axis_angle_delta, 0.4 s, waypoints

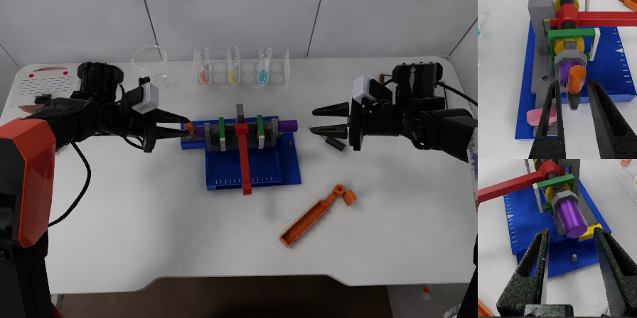R 435 -144 143, 22 91 -34, 97 -24 0, 35. L 436 125 123, 8 -94 -34, -100 -7 -5, 21. Camera 68 17 696, 46 -1 -89, -1 -100 0

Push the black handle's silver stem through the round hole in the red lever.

right position: 0.6 -5.4 -5.6; rotation: -0.56 0.26 -0.78 19.0; gripper: 3.5
left position: -0.6 3.1 1.3; rotation: -0.05 0.27 0.96 6.1; gripper: 2.0
